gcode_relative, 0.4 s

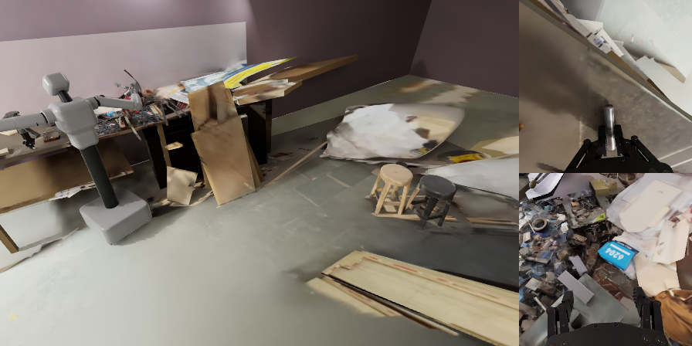R 359 -543 144, 72 40 -57, 48 -88 -1, 72. L 273 304 11, 0 1 -100, -44 90 1, 10. Camera -2399 723 1097, 49 -66 -57, -80 -60 0

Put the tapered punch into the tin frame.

T1 G91 G1 X0.0 Y0.0 Z0.0 A0.0 B0.0 C0.0 S72.4
T2 G91 G1 X19.3 Y3.9 Z23.5 A0.1 B0.0 C-1.0 S0.0
